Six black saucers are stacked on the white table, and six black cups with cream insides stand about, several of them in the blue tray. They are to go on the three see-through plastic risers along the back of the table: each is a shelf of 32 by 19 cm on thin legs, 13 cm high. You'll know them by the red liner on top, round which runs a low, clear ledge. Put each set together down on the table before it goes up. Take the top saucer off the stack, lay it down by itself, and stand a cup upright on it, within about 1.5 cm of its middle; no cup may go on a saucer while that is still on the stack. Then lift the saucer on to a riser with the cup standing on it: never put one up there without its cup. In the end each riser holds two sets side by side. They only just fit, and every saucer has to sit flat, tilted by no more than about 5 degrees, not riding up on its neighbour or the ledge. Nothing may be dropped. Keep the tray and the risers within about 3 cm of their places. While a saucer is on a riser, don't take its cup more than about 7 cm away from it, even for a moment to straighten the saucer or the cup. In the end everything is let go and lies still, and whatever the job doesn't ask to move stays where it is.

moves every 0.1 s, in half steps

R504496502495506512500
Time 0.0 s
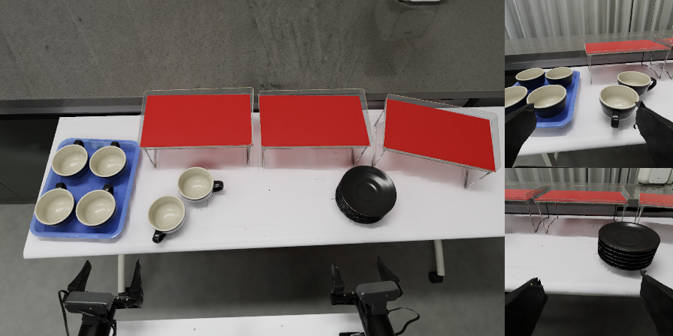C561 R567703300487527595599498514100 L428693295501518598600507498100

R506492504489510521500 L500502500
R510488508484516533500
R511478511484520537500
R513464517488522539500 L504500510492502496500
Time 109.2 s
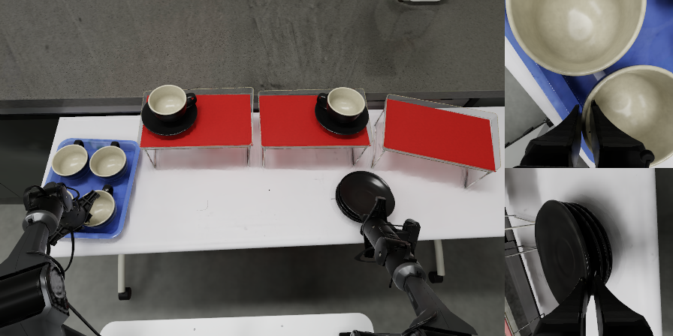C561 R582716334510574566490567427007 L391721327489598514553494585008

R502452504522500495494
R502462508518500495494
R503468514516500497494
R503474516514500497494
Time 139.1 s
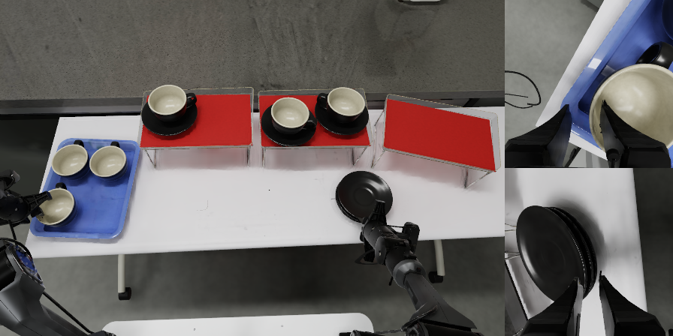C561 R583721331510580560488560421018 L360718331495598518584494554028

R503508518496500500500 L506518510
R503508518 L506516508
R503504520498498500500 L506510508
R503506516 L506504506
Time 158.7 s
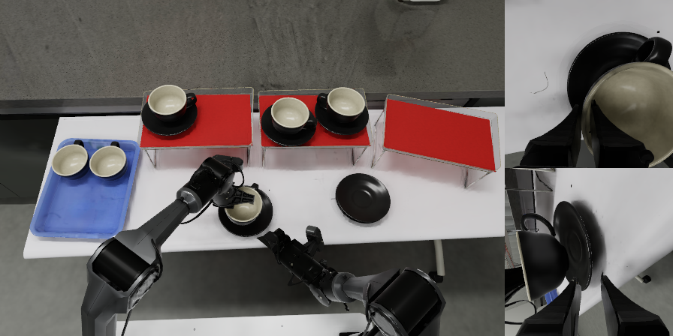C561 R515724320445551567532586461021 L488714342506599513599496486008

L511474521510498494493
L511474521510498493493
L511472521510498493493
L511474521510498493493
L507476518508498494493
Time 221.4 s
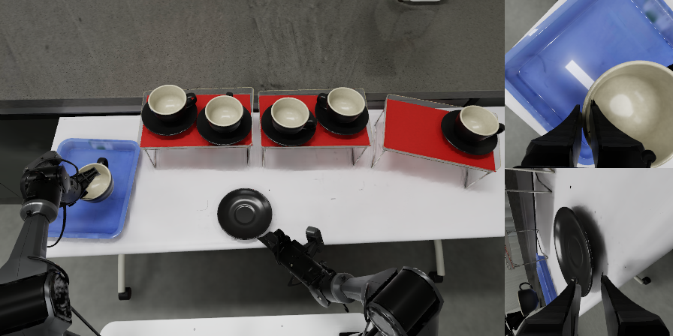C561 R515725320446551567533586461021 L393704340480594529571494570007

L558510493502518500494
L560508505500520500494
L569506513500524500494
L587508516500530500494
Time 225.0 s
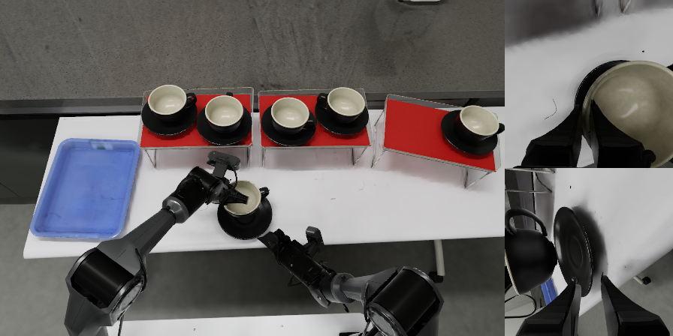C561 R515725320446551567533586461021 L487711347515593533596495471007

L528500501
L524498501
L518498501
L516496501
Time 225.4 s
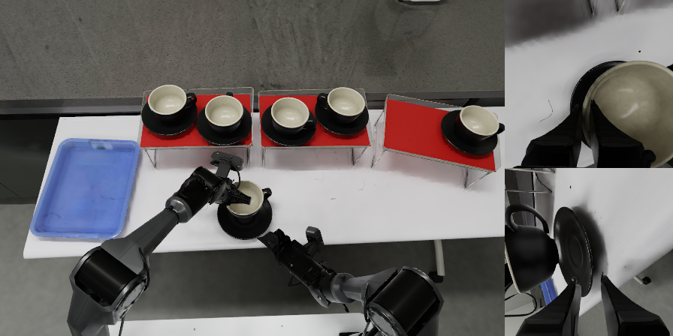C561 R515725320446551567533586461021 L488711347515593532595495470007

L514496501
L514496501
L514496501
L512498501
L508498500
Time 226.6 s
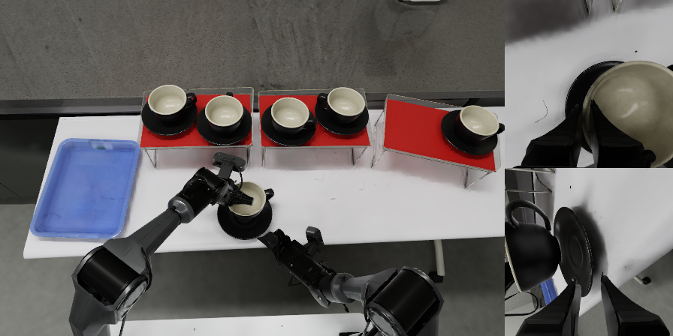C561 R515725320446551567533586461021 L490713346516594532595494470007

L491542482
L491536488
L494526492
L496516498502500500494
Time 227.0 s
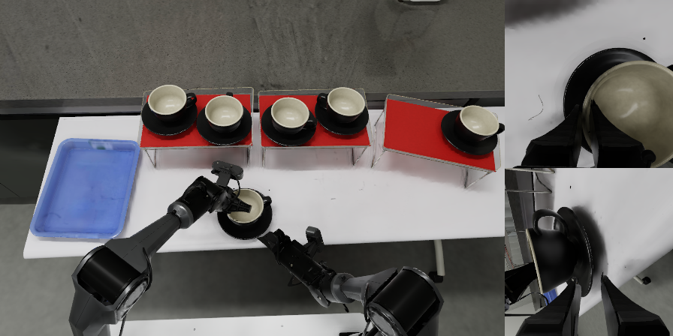C561 R515725320446551567533586461021 L489718344516594531595493470007

L498516498
L498512498
L498512498
L496510498500502502516
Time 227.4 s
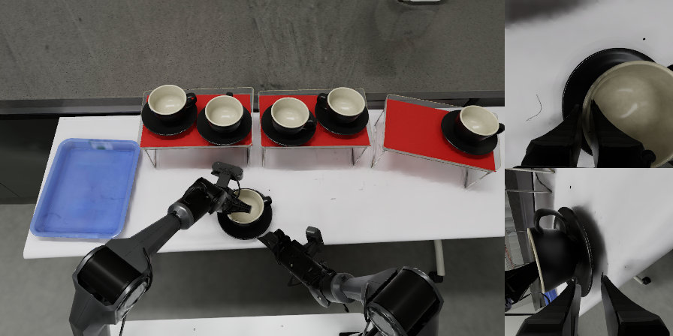C561 R515725320446551567533586461021 L489719344517594531595493471007

L496508500500502502516
L496508498500502502511
L494510496
L494510496
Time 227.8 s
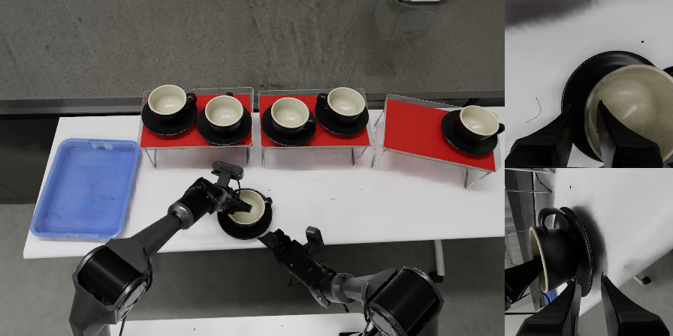C561 R515725320446551567533586461021 L489719345517593532595492471021

L494510496
L491496490
L491482488
L489462481
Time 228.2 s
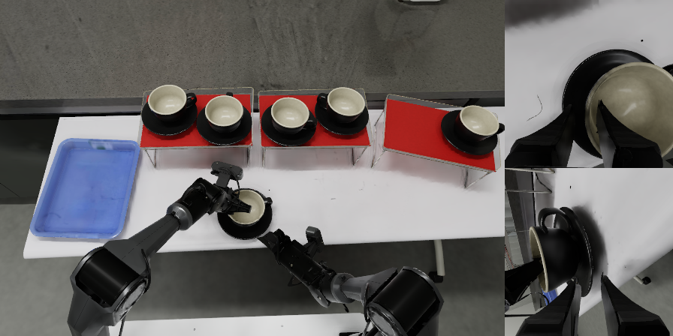C561 R515725320446551567533586461021 L489717344517593532595493471021

L487452477
L487456477
L489466481
L493482488
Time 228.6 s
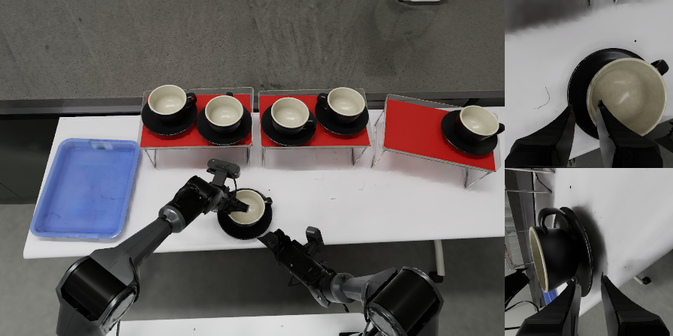C561 R515725320446551567533586461021 L487710341517593532595493471021

L496492492
L498498496
hold
hold
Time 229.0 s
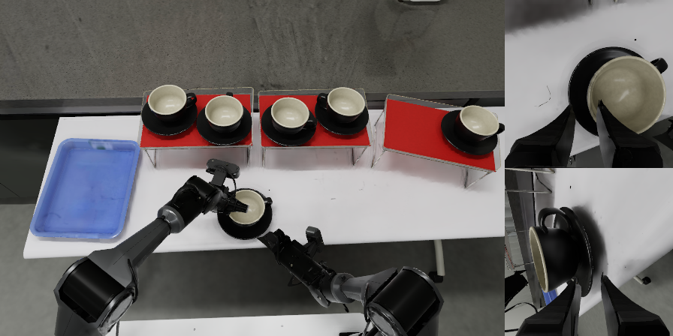C561 R515725320446551567533586461021 L487710341517593532595493471021

R492508510 L484496507502496502500
R481516519498498500500 L467490518504492500500
R479516523 L444484531508484496500
R479510519 L426484540512478495500
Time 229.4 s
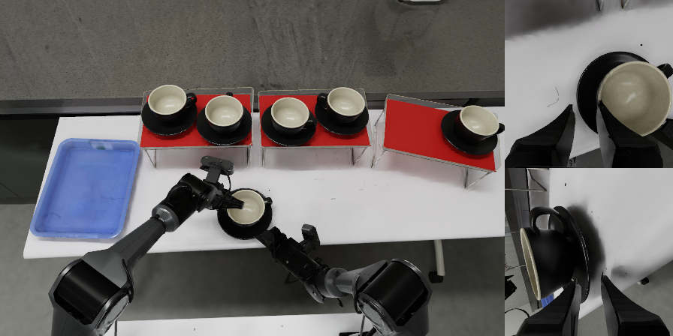C561 R513728322447553566534585460021 L482707343516592535596493475021

R483504513 L432486539512480495500
R485500513 L430486537514480495500
R485498513504498504500 L424484536514478493500
R485498513504498506500 L426486534514478493500
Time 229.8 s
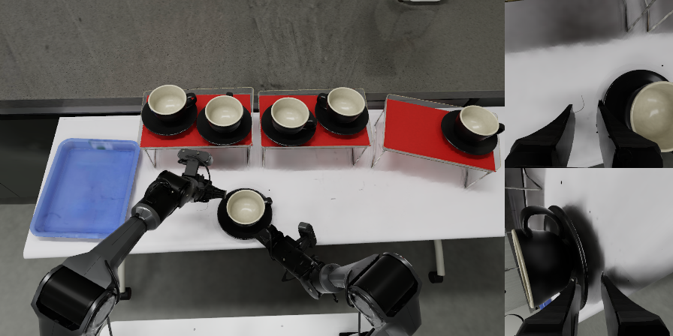C561 R512730324447553566535585459021 L472705348515590542598491483021

R485498513504498506500 L422484534514478493500
R485498513504500504500 L420484532516476495500
R487496513504500504500 L424484530516478495500
R491492512504500504500 L421482528516478495500
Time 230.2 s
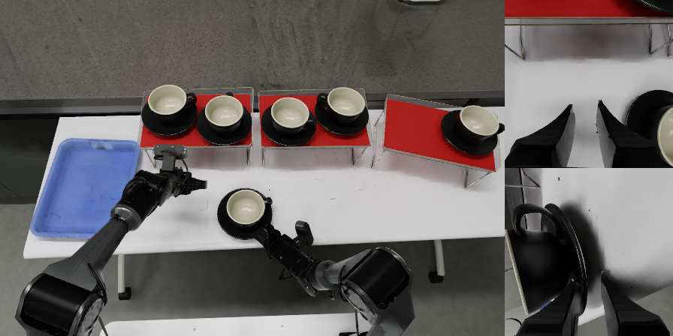C561 R510731325446553565534585460021 L458701352511586551599489496021

R494490508504500504500 L417482526518478495500
R496488506504500504500 L435486521514482495500
R496488506504500504500 L449488518512486497500
R496488506504500504500 L457490514512488497500
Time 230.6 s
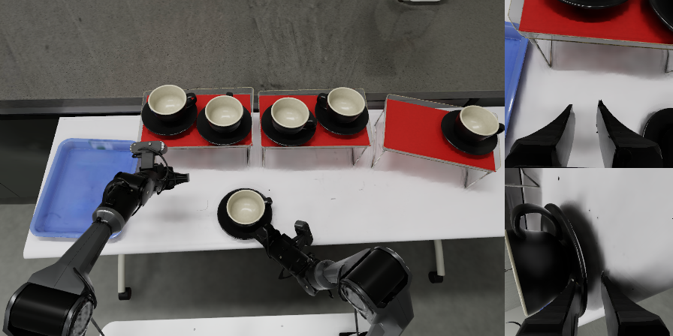C561 R510731326446553565534585460021 L448699355508582557599487505021

R496488506504500504478 L471494511510492498500
R496490504504500504478 L483498511506494498500
R498492502502500502492 L491500512504496498500
R500494502502500502494 L494502510
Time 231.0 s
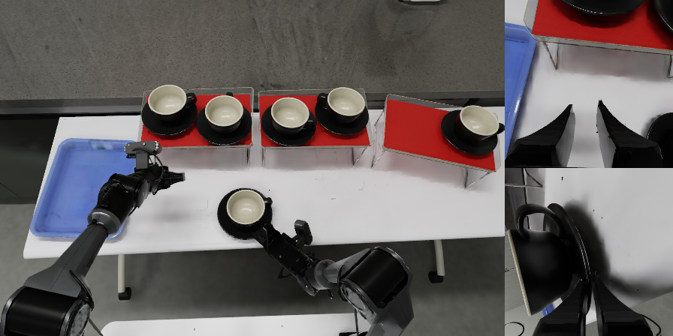C561 R510731326446552566534585460006 L445698355507581558599487507021

R500494502502500502494 L496502510
R500494502502500502494 L496502510
R500494500 L496502508
R500494500 L498504506
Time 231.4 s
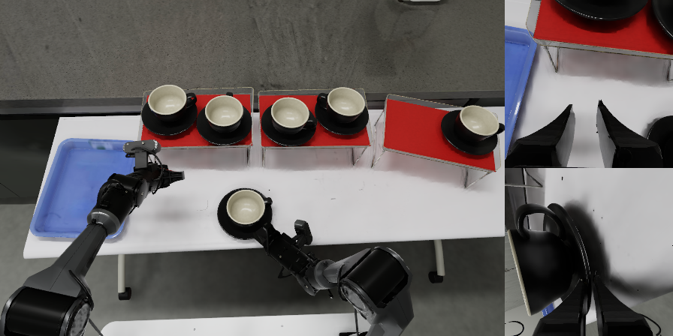C561 R510731326446552566534585460006 L445697356507580560599486507021

R498478502 L498506504
R498462504504500502494 L500506502
R506448492 L500506500
R511434487506500504494
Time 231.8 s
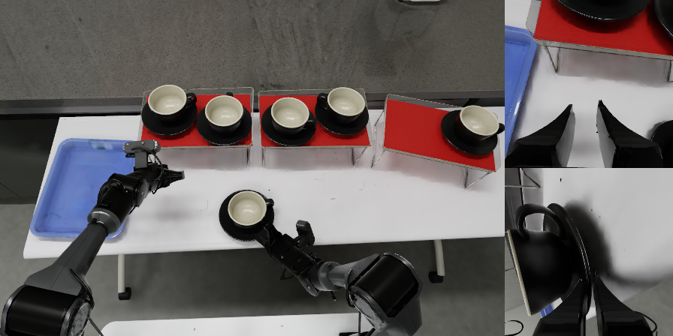C561 R511729324447555564536583458006 L445698356507580560599486508021

R520414491510502506494
R528402501510506508494
R524414507510506508494
R521416525510510506494
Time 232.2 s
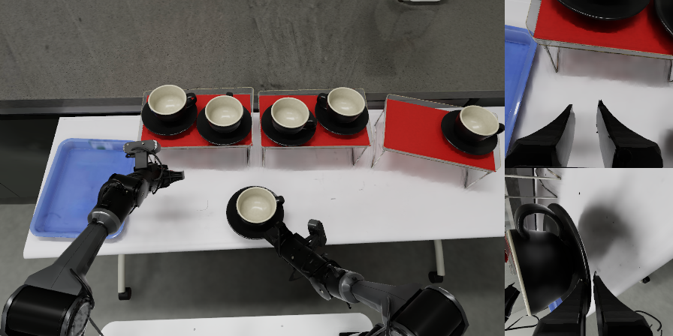C561 R516719322448554566533584457006 L445698356507580560599486508021

R516416541508512504494
R515410553510512502494
R517398557512514505494
R519390555514514507494
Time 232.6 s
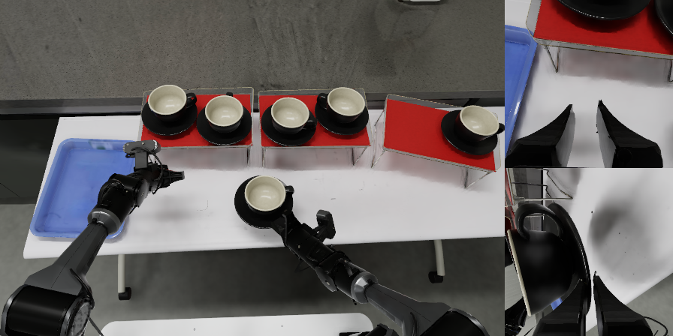C561 R521711327454556569531583454006 L445698356507580560599486508021

R522392549512512507494
R526390541512512507494
R530388536512512505494
R528390531514512505494
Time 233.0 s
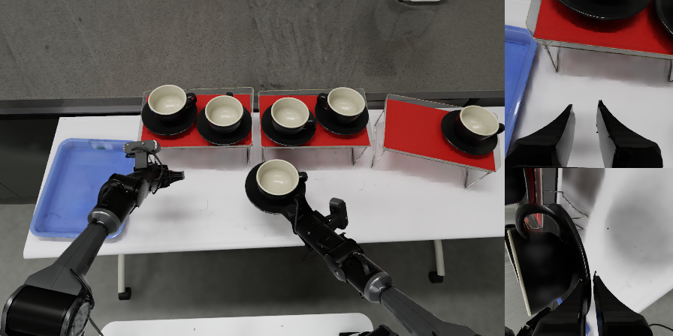C561 R527698332460556573527583451006 L445698356507580560599486508021

R533390530514512505494
R539388528514514505494
R539390526514512503494
R544394532514514505494
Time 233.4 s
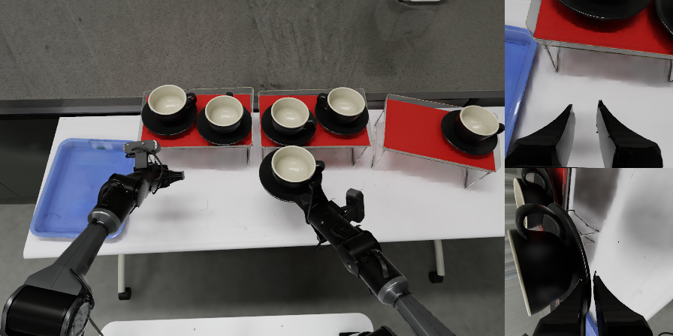C561 R534687335467556576523583449006 L445698356507580560599486508021

R550398537514516505494
R550406539512518505494
R552416547514520503494
R555426557514522503494
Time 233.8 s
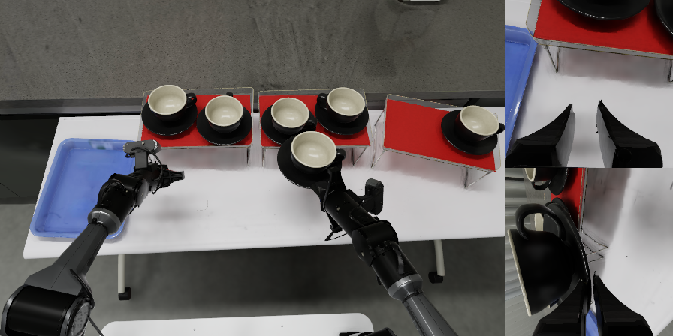C561 R542679339474556579517583447006 L445698356507580560599486508021

R553434561514520503494
R557446565514520501494
R559452567514520501494
R555454565514518501494
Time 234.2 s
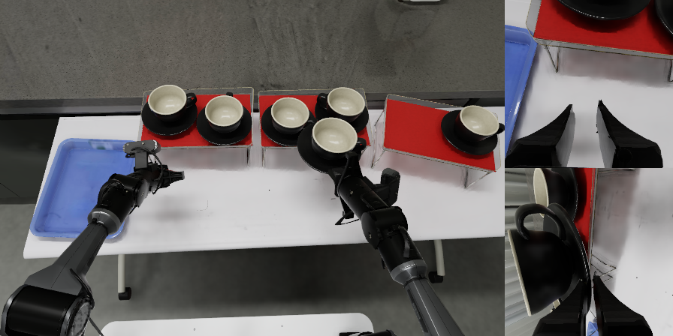C561 R554677348486556582509583445006 L445698356507580560599486508021

R561452565514518501494
R565450565516518501494
R563448561516518499494
R565448559518518499494
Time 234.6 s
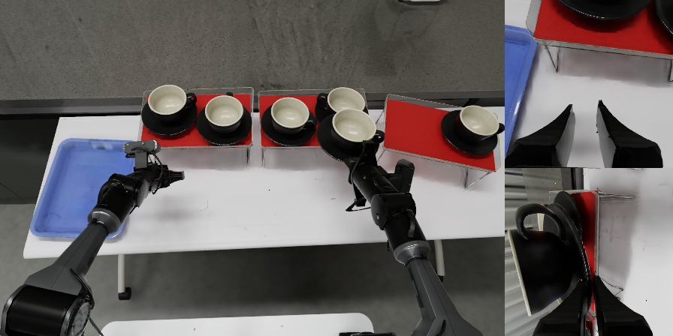C561 R564677356496557582503582443006 L445698356507580560599486508021

R567448557518518499494
R567446553518516499494
R572444552520516497494
R576442550522518497494
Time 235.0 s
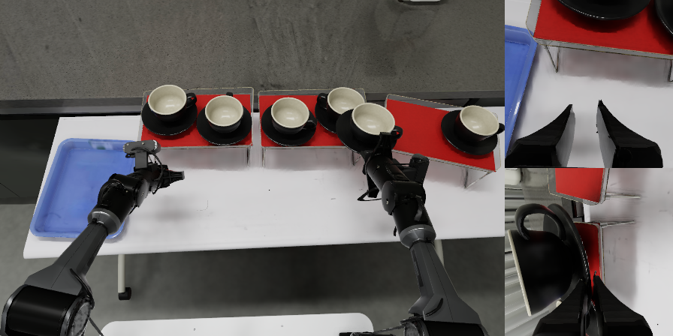C561 R576679362505558581497581442006 L445698356507580560599486508021

R572440548522516497494
R576440546522516497494
R580438542522518495494
R574436538522516495494
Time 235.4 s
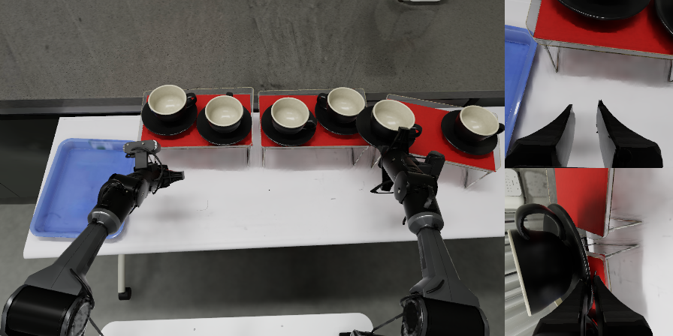C561 R589681367513559580490581442006 L445698356507580560599486508021

R578436536522516495494
R582436534522516493494
R581434532522516491494
R576442534522514491494
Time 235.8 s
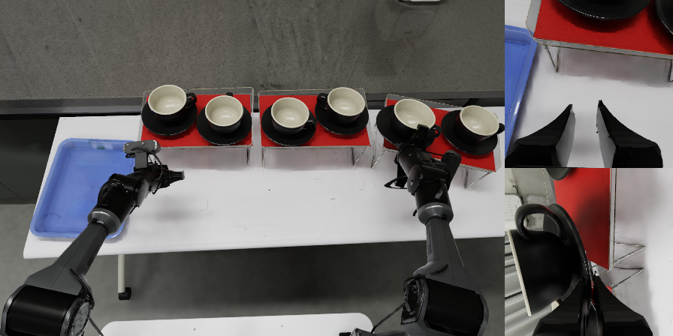C561 R600683370521559578485581443006 L445698356507580560599486508021

R568444533522512491494
R555442531524508491494
R540446532524506491494
R528444533525502489494
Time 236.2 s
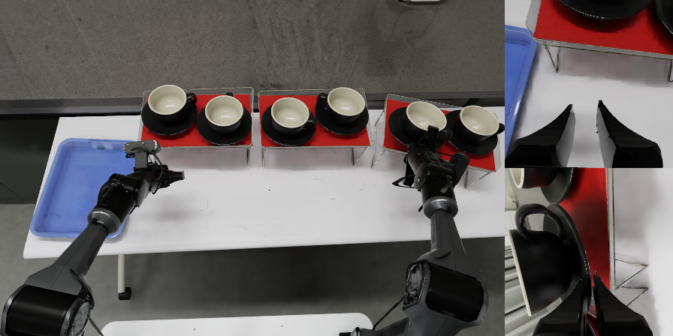C561 R610688373526559576481580444006 L445698356507580560599486508021

R520442535524500491494
R517436531525500489494
R513432529525500489494
R511428527525500489494
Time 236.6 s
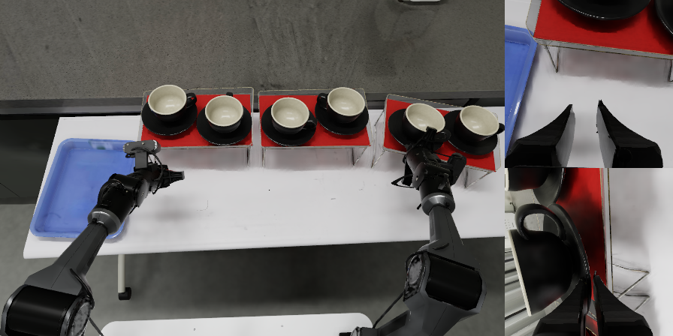C561 R612692376527560576480580444006 L445698356507580560599486508021

R509426526525500489494
R509426526525498489494
R509426526525498489494
R507422524525498489494
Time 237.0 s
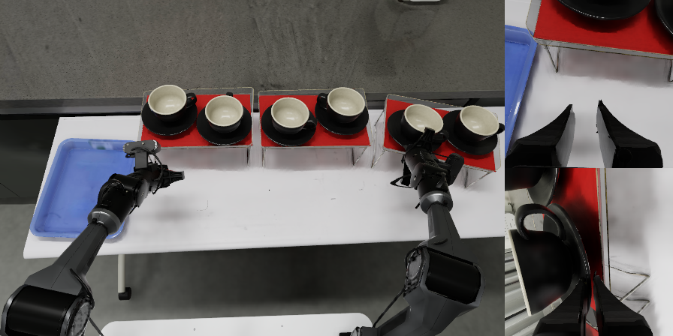C561 R613695377527560576481580444006 L445698356507580560599486508021

R507416522524498491494
R505414518524500491494
R505412518524500491494
R505412516525500489494
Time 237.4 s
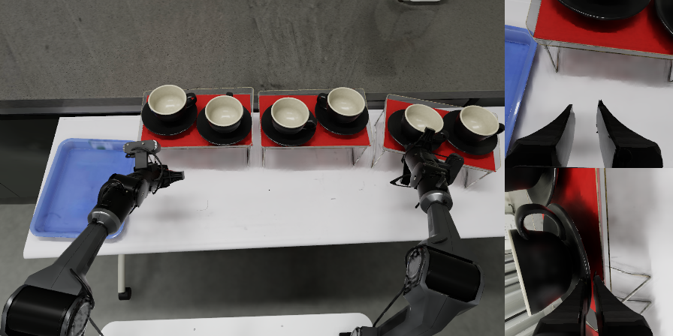C561 R613695378527559576480581444006 L445698356507580560599486508021

R503412516525498489494
R501420514522498491494
R500438510516498493494
R500464506510500496494
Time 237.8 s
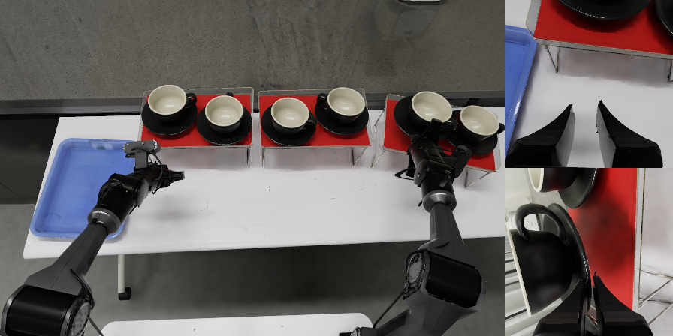C561 R614685380529550582484587452006 L445698356507580560599486508021

R498490502
R498506500
R498508500
R498508498
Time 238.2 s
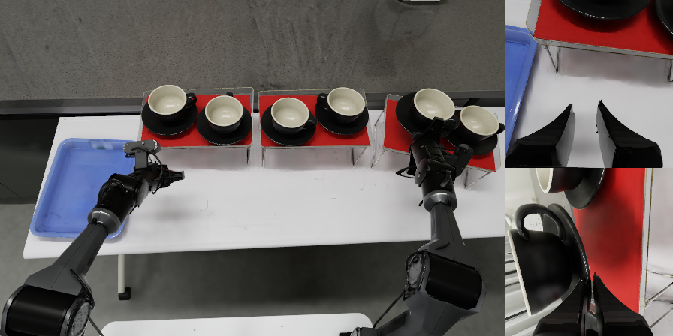C561 R614684380529549582484587454006 L445698356507580560599486508021

R498508498
R498508498
R500508498
R500506498
hold
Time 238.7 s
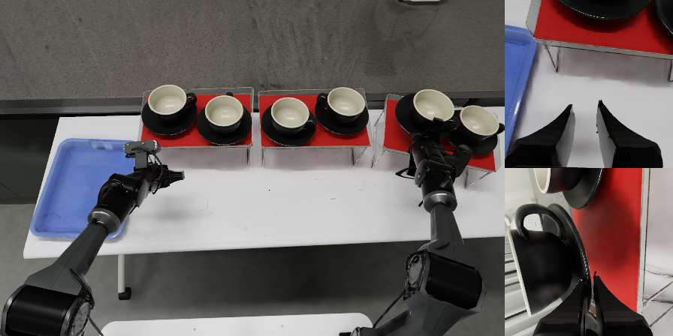C561 R614684380529549582484587453006 L445698356507580560599486508021

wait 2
R496518500
R494534498498498500494
R492546496
R492550498
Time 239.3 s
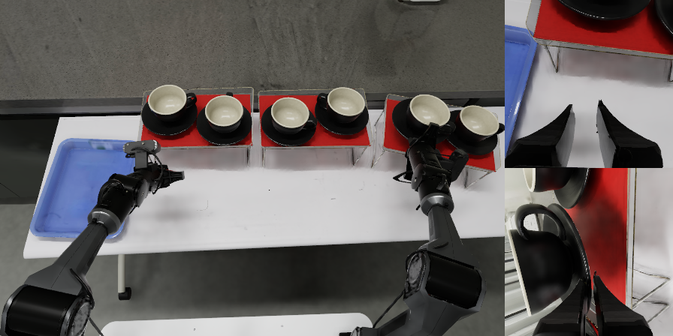C561 R613688379529550581484586452006 L445698356507580560599486508021

R494548500
R498542502
R500534504
R500528504500500500494
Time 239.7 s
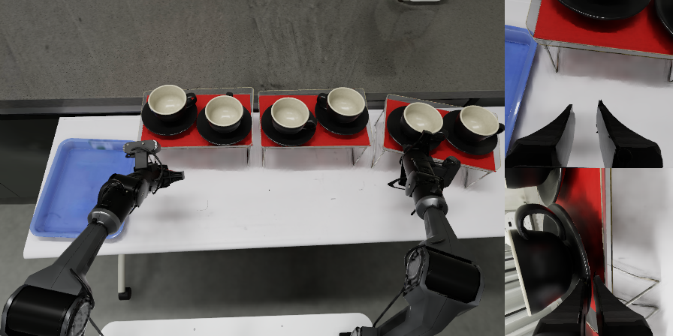C561 R613696378528551581485586451006 L445698356507580560599486508021

R500524502
R500522500498500502494
R500516500
R500514500
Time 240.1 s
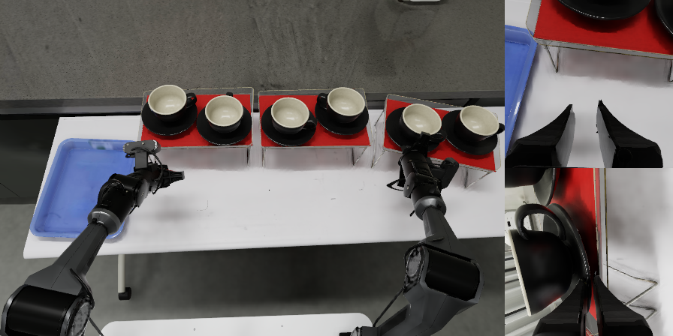C561 R613698379528551581485586452006 L445698356507580560599486508021

R500514500498500502514
R498514500498500502512
R498518498496500502508
R498530494490500504500
